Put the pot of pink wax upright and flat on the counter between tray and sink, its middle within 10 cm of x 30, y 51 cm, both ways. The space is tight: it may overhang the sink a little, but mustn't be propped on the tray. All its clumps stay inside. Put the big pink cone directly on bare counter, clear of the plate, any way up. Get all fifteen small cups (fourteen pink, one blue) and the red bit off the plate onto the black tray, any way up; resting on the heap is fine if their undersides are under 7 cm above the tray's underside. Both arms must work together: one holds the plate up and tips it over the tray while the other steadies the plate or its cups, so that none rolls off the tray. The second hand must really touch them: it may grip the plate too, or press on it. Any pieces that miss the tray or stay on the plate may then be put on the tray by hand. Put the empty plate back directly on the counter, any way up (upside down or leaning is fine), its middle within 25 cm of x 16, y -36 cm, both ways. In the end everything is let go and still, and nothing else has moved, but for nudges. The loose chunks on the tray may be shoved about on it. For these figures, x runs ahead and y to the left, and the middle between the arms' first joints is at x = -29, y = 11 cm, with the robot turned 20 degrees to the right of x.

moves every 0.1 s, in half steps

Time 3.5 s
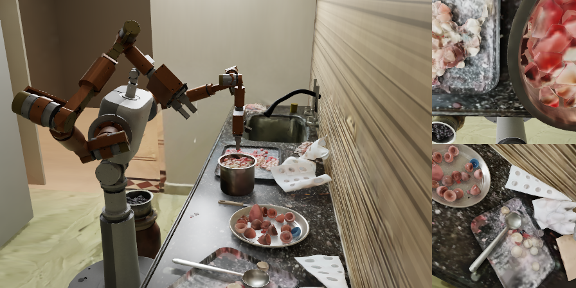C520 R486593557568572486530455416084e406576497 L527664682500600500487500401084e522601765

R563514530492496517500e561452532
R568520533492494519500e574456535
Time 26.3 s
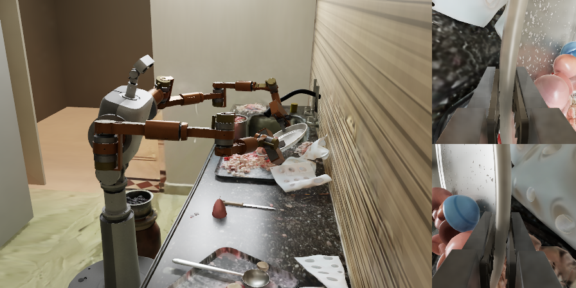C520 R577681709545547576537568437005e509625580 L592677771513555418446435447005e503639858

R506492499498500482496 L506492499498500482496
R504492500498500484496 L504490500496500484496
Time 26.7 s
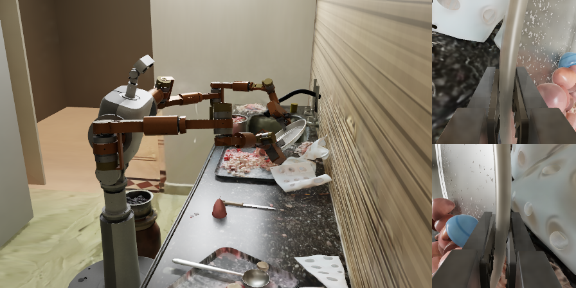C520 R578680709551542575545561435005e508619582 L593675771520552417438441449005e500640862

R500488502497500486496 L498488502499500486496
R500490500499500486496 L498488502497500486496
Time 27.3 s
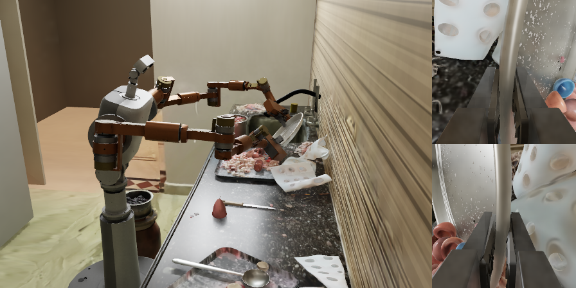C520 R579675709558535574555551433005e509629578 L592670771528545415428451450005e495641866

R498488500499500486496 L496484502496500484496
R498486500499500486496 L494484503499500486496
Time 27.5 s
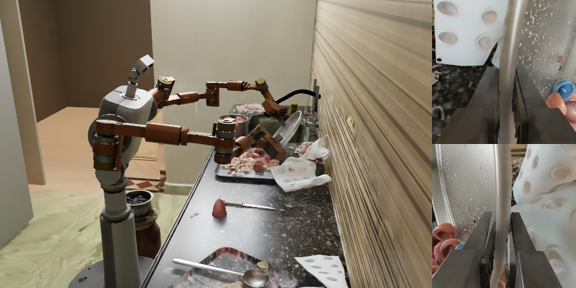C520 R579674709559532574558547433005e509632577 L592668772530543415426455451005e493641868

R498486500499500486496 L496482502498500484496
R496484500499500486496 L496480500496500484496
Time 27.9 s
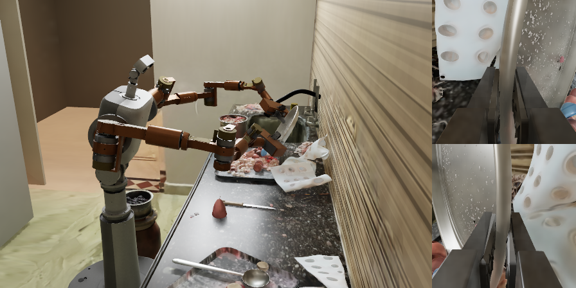C520 R578670709563526573563538432005e508637575 L591664772535537414421463452005e490641871

R496476500498500484496 L494474501498500484496
R496468500498500484496 L494466503496500484496
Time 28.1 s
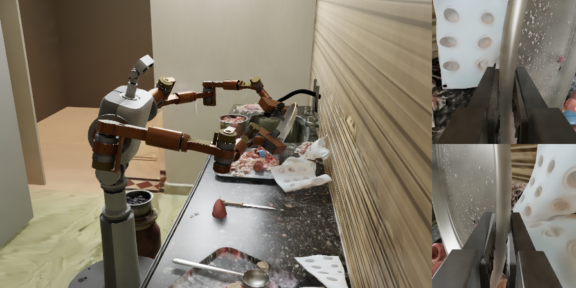C520 R578666709565523573565533432005e508639575 L590660772538534414418468452005e488641872

R496464502499500486496 L496462502496500484496
R496462502499500486496 L496462500499500486496
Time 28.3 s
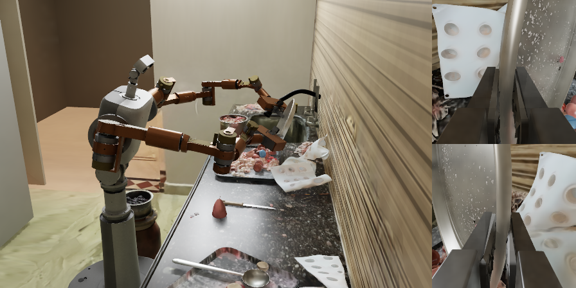C520 R578663709566520573567530432005e508639575 L590657772539531413417471452005e487641873

R496462500499500488496 L496460500499498488496
R496472500499500492496 L498472502499498490496
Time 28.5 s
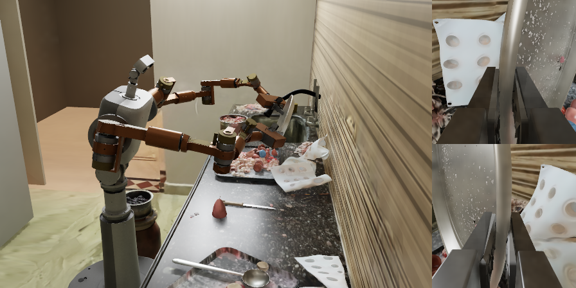C520 R578658709567517573568525431005e508639574 L589652772541528413416475452005e485640874

R498484500 L498482502
R498494502 L500492500
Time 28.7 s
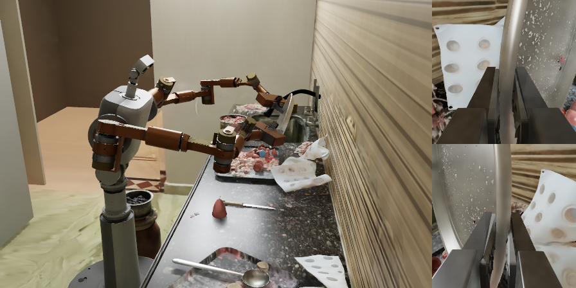C520 R578657709567517573568525431005e508638574 L589651772541528413416476452005e485640874

R498498502
hold
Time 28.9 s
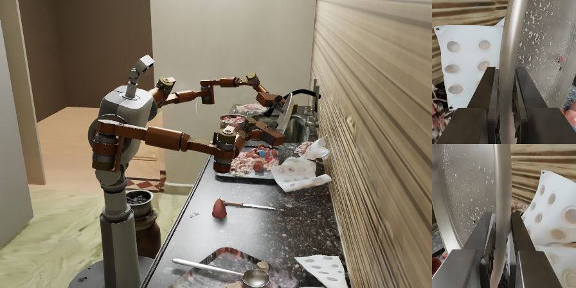C520 R578657709567517573568525431005e508638574 L589651772542528413416476452005e485640874

hold
R496504498503500508496 L498504498501500506496
R492508497504500516496 L496508496502500516496
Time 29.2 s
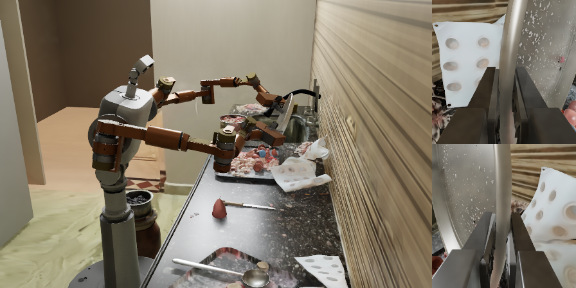C520 R577658709566519573567528432005e508637574 L588652772540530414416473452005e486639874

R485514493505500532496 L491516493505500532496
R479518492509500545496 L485522489506500544496
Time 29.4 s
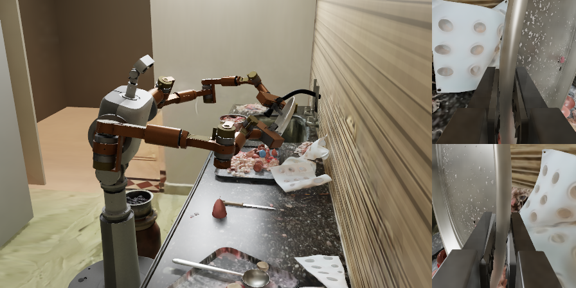C520 R575660708563526573563539432005e508632573 L587654771535537414421463451005e488637873

R479518488509500547496 L485522487507500546496
R479518488509500549496 L484526485507502548496
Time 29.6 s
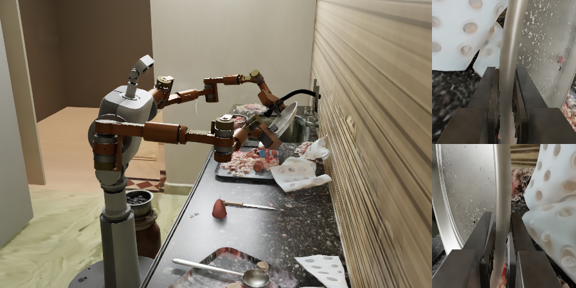C520 R572663707557535574554552434005e508626572 L585657770527546415430450450005e491636870

R479520488509500551496 L484526485509502547496
R481520488509500551496 L486528485509500547496
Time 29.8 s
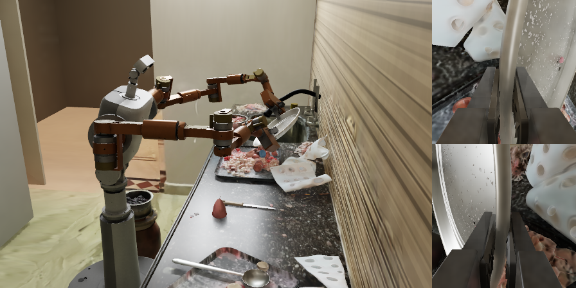C520 R569665706549543576543564436005e508622571 L583661768518553417441438448005e496635866

R483520488509502549496 L486528485507500546496
R485522487507502548496 L486528485507502546496
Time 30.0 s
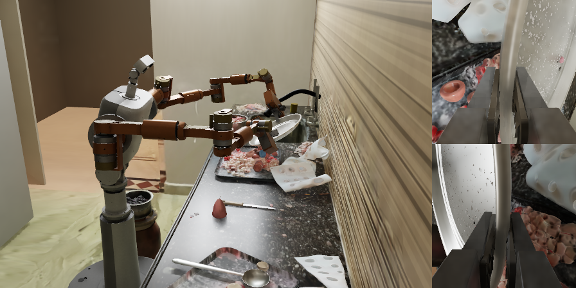C520 R567667705541549577530572438005e508623570 L582664767508557418452430447005e501634861

R489518491506500536496 L491522489505502534534
R493512495504500522496 L493514491504502520534
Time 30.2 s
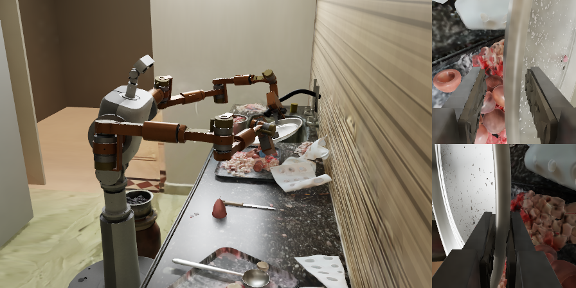C520 R565669705534552578521577440005e508626570 L581666766501560420456428446030e504634858

R498506496501500510496 L495506494501498514517
R500504498 L500500498501496506500
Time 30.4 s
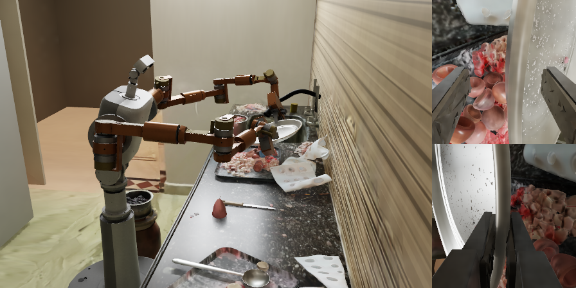C520 R565669704533553578519578440005e508627570 L581667766499560420458427445038e505634857

R501502486500498502496 L499494506
R499504472 L499488514
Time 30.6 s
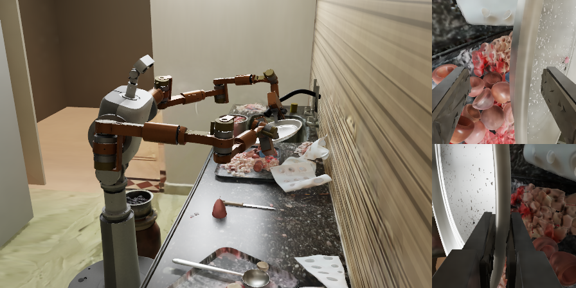C520 R565669703532553579518578440005e508628568 L581666766499560420459427445038e505633857

R498510442501496510496 L501476530
R496512418502494516496 L500466544
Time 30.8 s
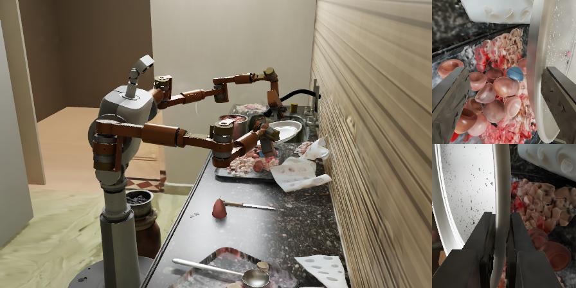C520 R564669696528553580516580442005e506630562 L581664770499561421459427445038e504632858

R495516392502494520496 L501462548
R495518374500494522496 L501462546
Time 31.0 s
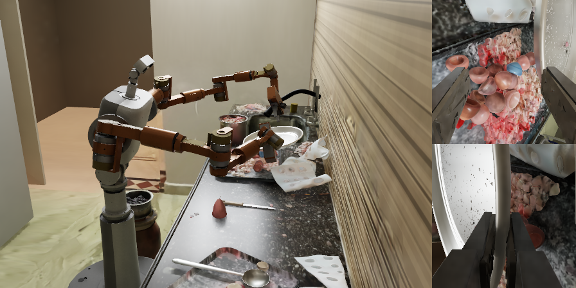C520 R563671684521555581511581442005e504633553 L581660776499561421459427445038e503631859

R497518368502494522496 L499474532
R495516368502492520496 L500484518
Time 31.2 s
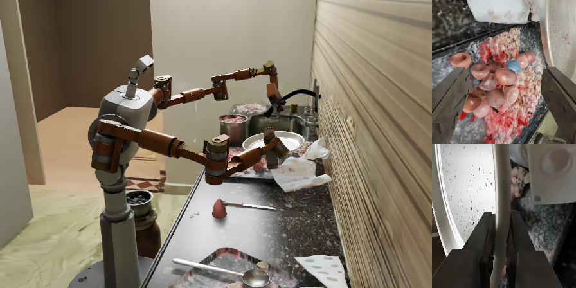C520 R563673670514556582506582443005e500636544 L581657779500561420459427445038e503630860

R493516368500494518496 L499492508
R491514368501494514496
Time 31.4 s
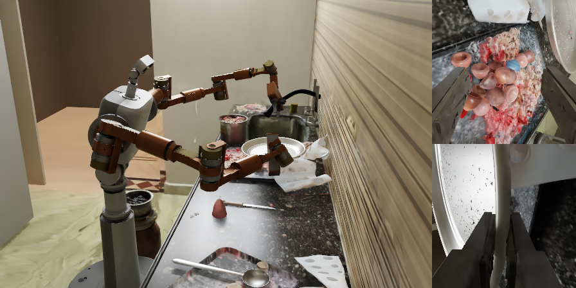C520 R561674656508556582502583444005e496637536 L581657779500561420459427445038e503630860

R489510366501494508496
R488510364498494504496
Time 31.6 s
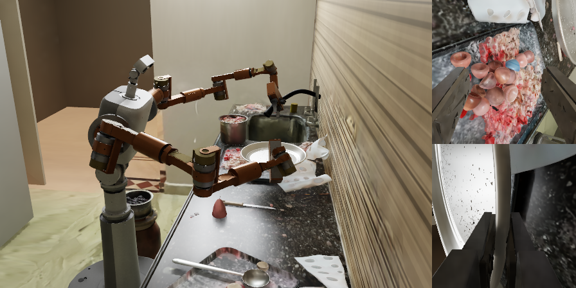C520 R561675645506556583501583444005e493637530 L581657779499561420459427445038e503630860

R487510367
R485510367500496500496
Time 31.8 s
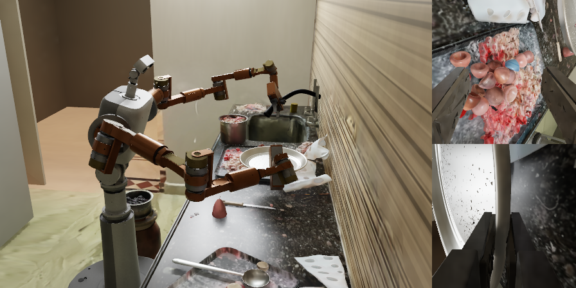C520 R559676627503556583501583444005e487637521 L581657779499560420460427445038e503630860

R485508367500494498496
R485508367500494500496
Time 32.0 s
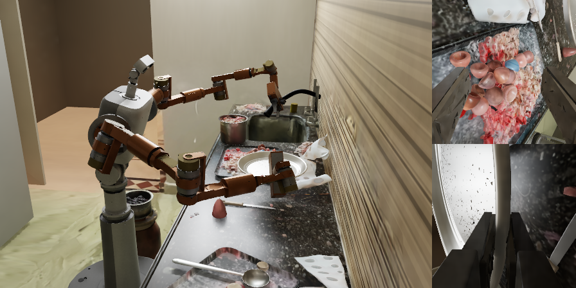C520 R557676613501556583503583444005e481636515 L581657779499560420460427445038e503630860

R485508367
R485508367500496500496
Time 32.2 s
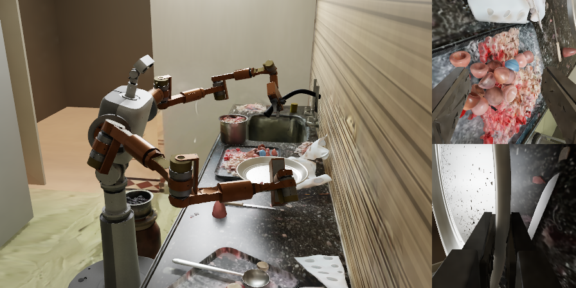C520 R556677602501556583503583444005e478636511 L581657779499560420460427445038e503630860

R483508369500494500496
R483508369500494500496
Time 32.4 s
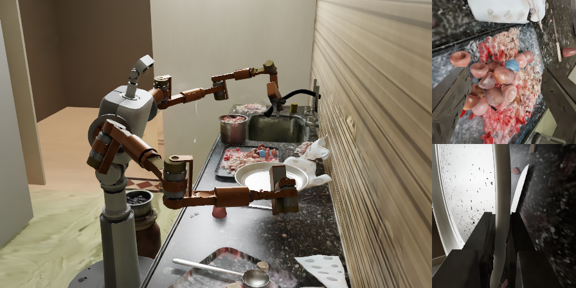C520 R554678585499556583505583445005e473635507 L581657779499560420460427445038e503630860

R485512375496494500496
R486518383492496501496
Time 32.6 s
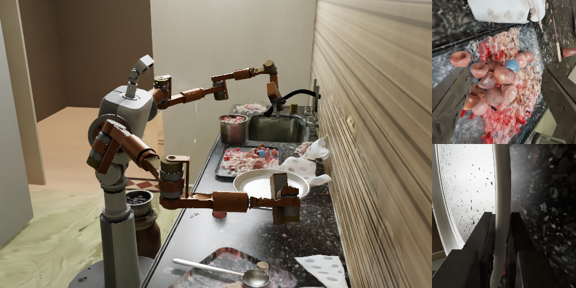C520 R553679571497557582506582443005e472634505 L581657779499560420460427445038e503630860

R486530399486496499496
R487538411478496500496
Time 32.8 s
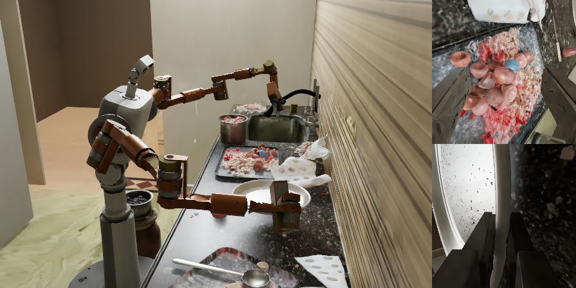C520 R552683560496563578506578438005e471633504 L581657779499560420460427445038e503630860

R489548427472496499496
R492556440468496499496
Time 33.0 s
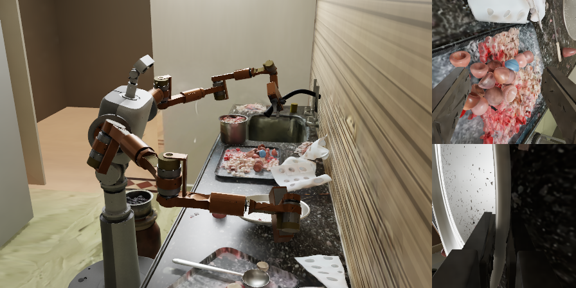C520 R551689553495571570507570429005e471632504 L581657779499560420460427445038e503630860

R493558452470496501496
R495556466474496499496
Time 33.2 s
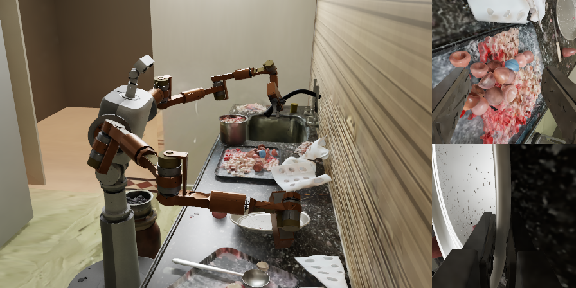C520 R551693549495577563509563423005e471631504 L581657779499560420460427445038e503630860

R496552480480498500496
R495548486484500502496
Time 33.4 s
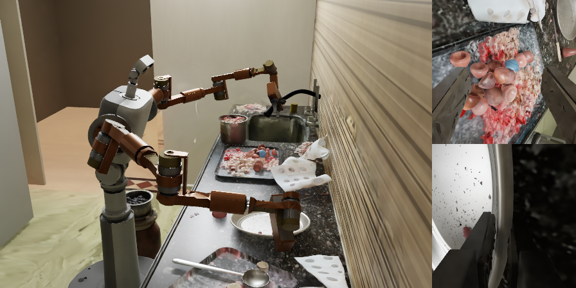C520 R551696548496580560509560420006e471631504 L581657779499560420460427445038e503630860

R495542490488500501495
R495532494490500501494
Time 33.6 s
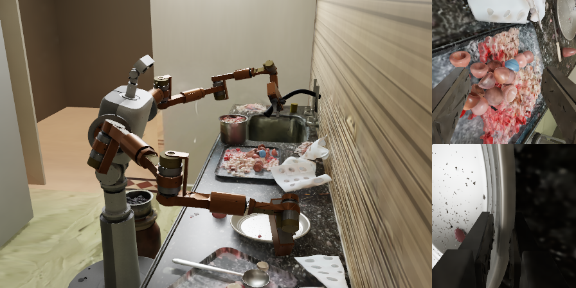C520 R551701547496583555509555417008e471631504 L581657779499560420460427445038e503630860

R496522496492500501494
R498514496496498500493
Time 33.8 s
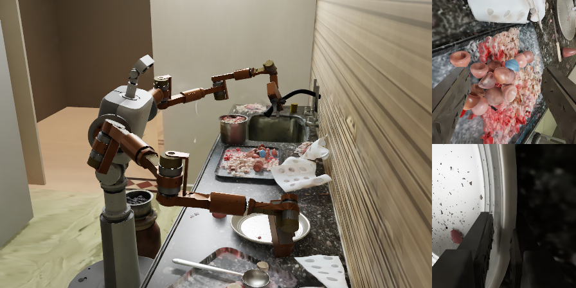C520 R551703547496584554509554416008e470631504 L581657779499560420460427445038e503630860

R498508496498498500514
R496506496498500500513
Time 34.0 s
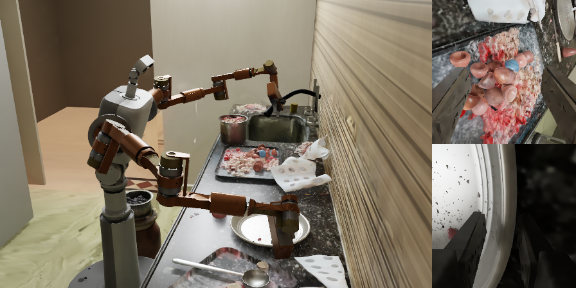C520 R551705547496585552509552415019e471631504 L581657779499560420460427445038e503630860

R496504496
hold
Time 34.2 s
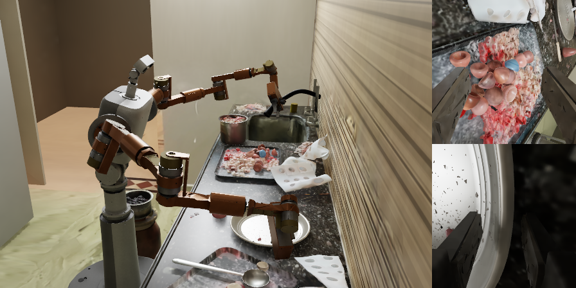C520 R550705547496585552509552415021e470631504 L581657779499560420460427445038e503630860

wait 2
R499492494
R499484490
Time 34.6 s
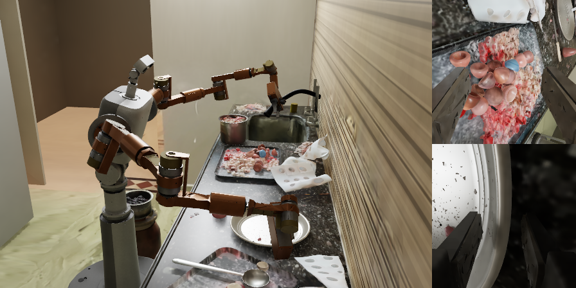C520 R550705546495585552508552415021e470631504 L581657779499560420460427445038e503630860

R500468484
R502452476
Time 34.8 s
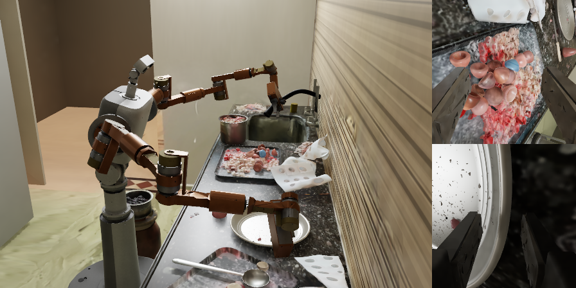C520 R550702544495585552508552415021e470630504 L581657779499560420460427445038e503630860

R504434478500500500514
R504422481500500500514
